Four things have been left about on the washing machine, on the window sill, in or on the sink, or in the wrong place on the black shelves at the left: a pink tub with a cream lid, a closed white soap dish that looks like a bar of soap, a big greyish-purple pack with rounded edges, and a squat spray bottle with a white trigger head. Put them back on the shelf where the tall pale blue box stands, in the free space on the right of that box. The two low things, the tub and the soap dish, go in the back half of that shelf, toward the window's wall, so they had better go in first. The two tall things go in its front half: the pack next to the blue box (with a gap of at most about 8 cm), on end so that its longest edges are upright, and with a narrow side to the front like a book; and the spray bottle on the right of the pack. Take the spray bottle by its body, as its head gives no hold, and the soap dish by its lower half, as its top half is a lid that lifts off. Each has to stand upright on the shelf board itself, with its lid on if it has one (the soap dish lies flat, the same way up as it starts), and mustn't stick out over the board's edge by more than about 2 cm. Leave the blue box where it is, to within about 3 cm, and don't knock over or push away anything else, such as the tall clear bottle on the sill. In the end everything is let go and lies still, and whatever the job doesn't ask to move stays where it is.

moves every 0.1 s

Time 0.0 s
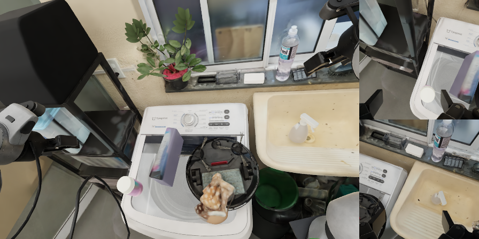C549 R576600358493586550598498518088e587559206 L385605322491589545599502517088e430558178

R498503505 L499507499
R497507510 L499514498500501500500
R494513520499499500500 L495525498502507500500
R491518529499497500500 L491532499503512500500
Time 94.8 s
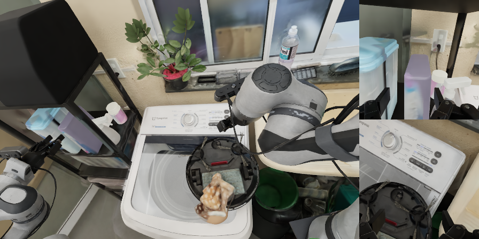C549 R517650357485591538593500536089e595532258 L328637364515521597599491486071e346609194

L500495489501501502500
L500495489502501502500
L500495489502501502500
L500496490502501502500e507501490
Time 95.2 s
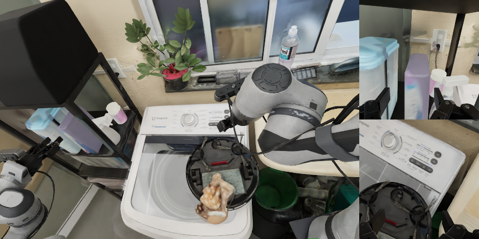C549 R517650357485591538593500536089e595532258 L327637361516521596599491486071e348608191

L500495491502501503500e507501491
L500495493502501502500
L501496495
L500497496
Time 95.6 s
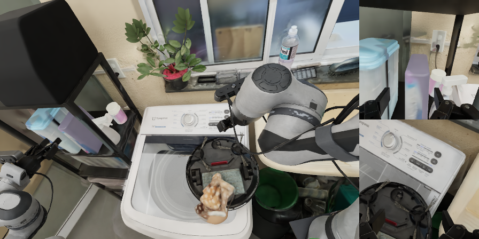C549 R517650357485591538593500536089e595532258 L327636359515521597599492486071e349608190

L500498498
L500498498
L500498498
L500498498
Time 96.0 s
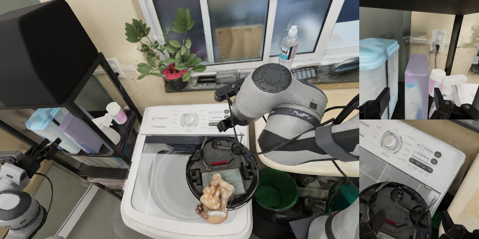C549 R517650357485591538593500536089e595532258 L327636359516521597599492486071e349608189

L500498498
L500498499
hold
hold
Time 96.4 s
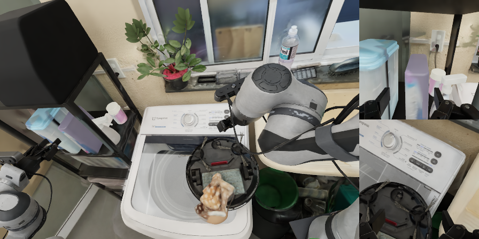C549 R517650357485591538593500536089e595532258 L327636358516520597599493485071e350608189

hold
hold
hold
hold
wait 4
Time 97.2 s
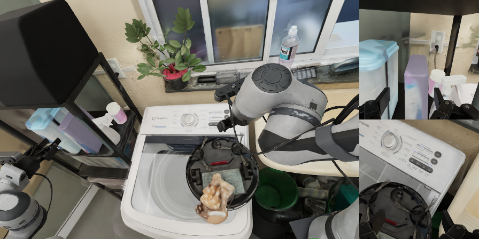C549 R517650357485591538593500536089e595532258 L327635359516520597599493485071e350609189

hold
hold
hold
hold
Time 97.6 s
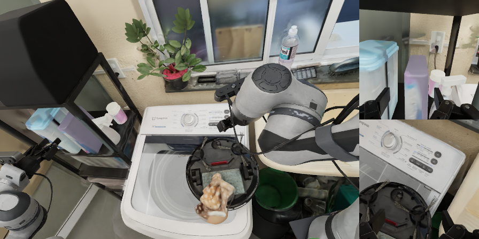C549 R517650357485591538593500536089e595532258 L327635359516519597599493485071e350609189

done
